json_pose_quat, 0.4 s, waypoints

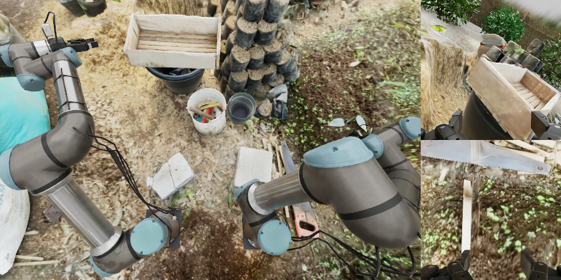R 358 -649 150, 1 1 -100, 94 35 1, 68. L 775 506 359, 47 -83 -29, -65 -55 52, 88. Camera 117 2 1096, 29 1 -96, 1 -100 0
{"right": {"position": [0.358, -0.649, 0.150], "rotation": [0.001, 0.570, 0.822, 0.004], "gripper": 0.068}, "left": {"position": [0.775, 0.506, 0.359], "rotation": [0.432, 0.781, -0.193, 0.408], "gripper": 0.088}}

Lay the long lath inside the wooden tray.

{"right": {"position": [0.314, -0.701, 0.068], "rotation": [0.000, 0.570, 0.822, 0.000]}}
